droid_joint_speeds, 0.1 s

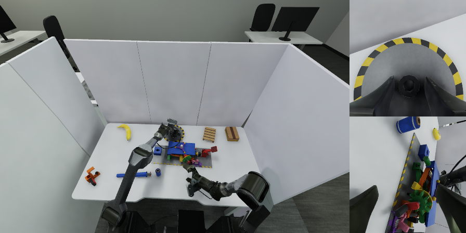R joints 49 104 -20 1 -48 -80, 243 -33 84, 58 64 -50, 46 24 85, 89. L joints -21 148 -125 0 35 1, 586 68 30, 53 -22 -82, -38 -93 0, 46. Camera -95 19 944, 68 4 -73, 5 -100 0

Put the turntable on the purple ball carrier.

[0.00, 0.00, 0.00, 0.00, 0.00, 0.00, 0.10, 0.00, -0.02, 0.03, 0.00, 0.00, 0.01, 0.56]
